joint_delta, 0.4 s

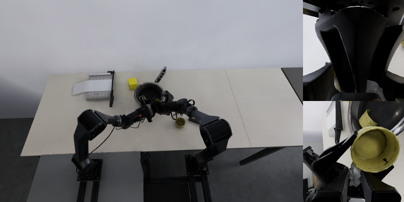R joints 23 89 -44 83 35 -33, 296 -57 163, 34 74 -59, -6 -61 -79, 21. L joints -44 113 -45 10 -50 43, 328 -80 154, 58 -78 -23, -65 -26 -71, 60. Camera -191 -31 1031, 53 -3 -85, -5 -100 0

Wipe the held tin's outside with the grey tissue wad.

R431439523413551527479 L495503500506503484461
